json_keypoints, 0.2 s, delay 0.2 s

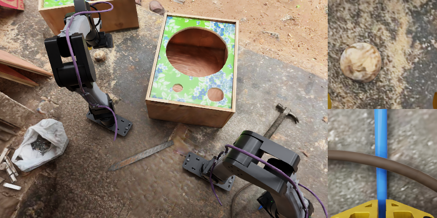R 6 -472 18, 29 -12 -95, -42 -91 -2, 2. L 259 423 110, 30 16 -94, 54 -84 3, 77. Camera -166 -124 866, 35 18 -92, 46 -89 0
{"right": {"points": [-28.8, -458.3, 132.1, 10.4, -462.6, 18.2, 1.3, -482.2, 17.9]}, "left": {"points": [222.6, 403.7, 222.7, 285.2, 382.5, 111.3, 232.7, 464.4, 108.7]}}

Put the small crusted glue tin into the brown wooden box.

{"right": {"points": [-27.4, -460.2, 120.6, 9.1, -467.3, 6.1, 0.7, -485.5, 6.3]}, "left": {"points": [209.0, 406.0, 209.3, 265.7, 386.7, 94.5, 203.5, 461.4, 92.4]}}
